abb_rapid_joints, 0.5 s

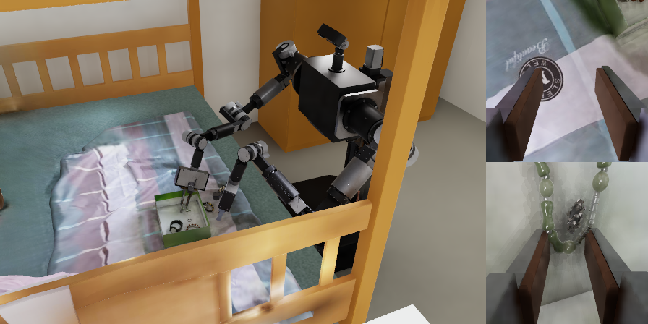R joints 153 -102 -118 -37 22 71 -58, 688 -53 35, 39 23 -89, 92 -15 37, 19. L joints -137 -81 143 -99 -32 105 -29, 611 262 200, 32 -9 -94, -49 -87 -8, 30. Camera 959 1473 1308, -28 -78 -56, -94 34 0
T_ROB_R: MoveAbsJ [153.4,-102.5,-117.6,-36.6,21.7,71.3,-57.8], vmax, fine, tool0;
T_ROB_R: g_MoveTo 19.1;
T_ROB_L: MoveAbsJ [-137.4,-81.2,142.5,-99.4,-32.1,104.6,-29.4], vmax, fine, tool0;
T_ROB_L: g_MoveTo 30.1;

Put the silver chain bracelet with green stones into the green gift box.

T_ROB_R: MoveAbsJ [153.6,-102.4,-117.5,-37.0,21.7,71.9,-57.7], vmax, fine, tool0;
T_ROB_R: g_MoveTo 31.2;
T_ROB_L: g_MoveTo 28.7;
